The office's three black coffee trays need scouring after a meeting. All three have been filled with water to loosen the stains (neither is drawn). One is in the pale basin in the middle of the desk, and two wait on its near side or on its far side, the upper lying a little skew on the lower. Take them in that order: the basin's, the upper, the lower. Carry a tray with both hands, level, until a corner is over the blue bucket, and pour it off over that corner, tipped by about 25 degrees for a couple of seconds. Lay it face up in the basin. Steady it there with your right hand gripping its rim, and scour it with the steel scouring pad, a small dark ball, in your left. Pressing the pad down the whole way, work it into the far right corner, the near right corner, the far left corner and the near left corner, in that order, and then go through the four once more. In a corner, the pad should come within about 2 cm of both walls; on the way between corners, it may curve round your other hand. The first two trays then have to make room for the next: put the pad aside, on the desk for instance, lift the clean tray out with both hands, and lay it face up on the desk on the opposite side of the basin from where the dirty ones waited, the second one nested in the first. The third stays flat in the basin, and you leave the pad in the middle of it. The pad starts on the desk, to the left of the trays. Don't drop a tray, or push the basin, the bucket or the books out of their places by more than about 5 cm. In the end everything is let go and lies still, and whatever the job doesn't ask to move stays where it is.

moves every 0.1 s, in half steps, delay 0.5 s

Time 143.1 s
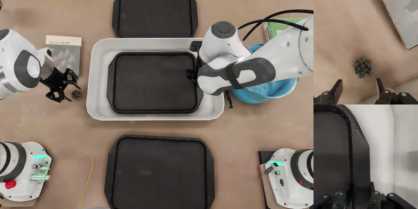C574 R551715338500600498600500502035e603563277 L414708319524596488549499587062e383549265

R504512504 L503524513
R504512504 L501520512
R504512504 L503518513
R504512504 L501516512503500504494
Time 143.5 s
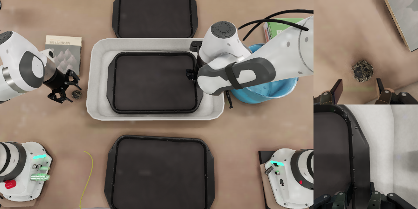C574 R551715338500600498600500502035e603563277 L415711319524596488549499587062e385550269

R504512504 L501516512503500504494
R504512504 L502514510503500504493
R504512504 L501512507
R504512504 L500508504
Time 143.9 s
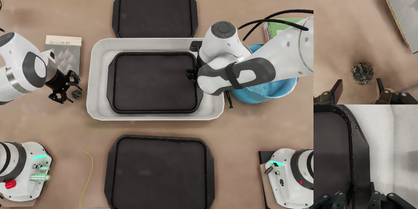C574 R551715338500600498600500502035e603563277 L415713319523596488549499587062e387551271

R504512504
R504512504
R504512504
R504512504 L501496498500500500460
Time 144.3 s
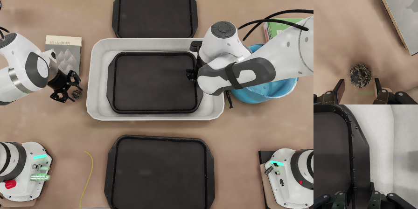C574 R551715338500600498600500502035e603563277 L415714320522597489549499587056e388552272

R504512504 L501496498500500500460
R504512504 L501496498500500500460
R504512504 L501496498500500500460
R504512504 L501496498500500500468
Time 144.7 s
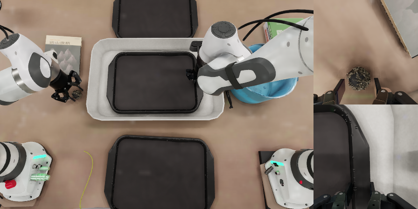C574 R551715338500600498600500502035e603563277 L415715321521597489549499587055e390552274

R504512504 L501496498500500500471
R504512504 L499496497500500500471
R504512504 L499496497500500500471
R504512504
